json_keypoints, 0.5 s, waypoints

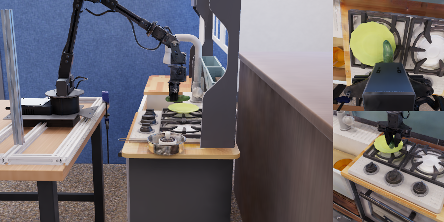R 320 32 70, -1 1 -100, 13 -99 -1, 18. Camera 356 -1146 342, -5 96 -26, 100 5 0
{"arm": {"points": [320.7, 30.7, 190.3, 317.2, 50.2, 70.5, 322.1, 13.0, 70.2]}}

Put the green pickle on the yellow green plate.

{"arm": {"points": [335.2, 70.0, 160.0, 331.9, 80.7, 40.1, 333.8, 60.8, 39.9]}}
